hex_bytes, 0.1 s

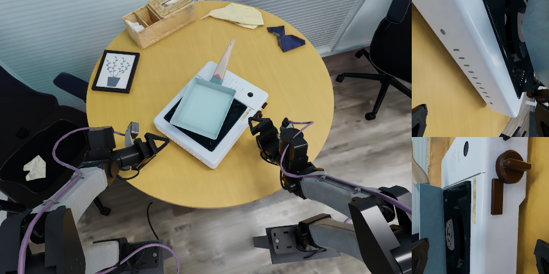R 153 710 337, -41 44 80, 39 87 -29, 89. L -161 713 276, 69 54 47, 56 -82 12, 89. Camera 813, -1 92 40, 100 1 0

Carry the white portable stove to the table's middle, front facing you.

8177FB8008027DA80500077483980480284C7CB00B
